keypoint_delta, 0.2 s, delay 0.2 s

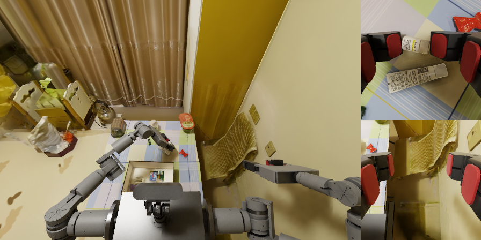R 441 791 394, -2 81 58, 100 1 2, 106. L -45 1178 753, 43 87 25, 53 -2 -84, 27. Camera 1695, 2 75 66, 100 -3 0

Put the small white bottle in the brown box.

R500500500500500500500500500 L482396465493499515492505490
